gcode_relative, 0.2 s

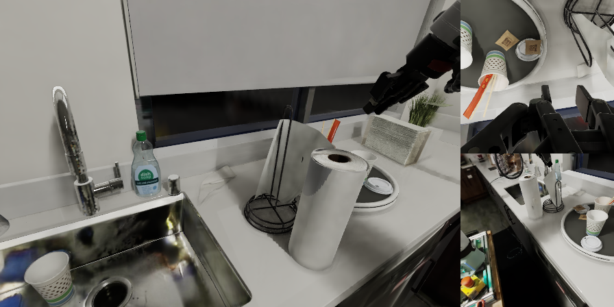R 524 9 356, 52 8 -85, 2 99 10, 32. Camera 172 538 475, 82 -37 -43, -39 -92 5

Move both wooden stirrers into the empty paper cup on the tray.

G91 G1 X17.2 Y-21.4 Z-0.5 A1.1 B-0.7 C0.4 S32.4
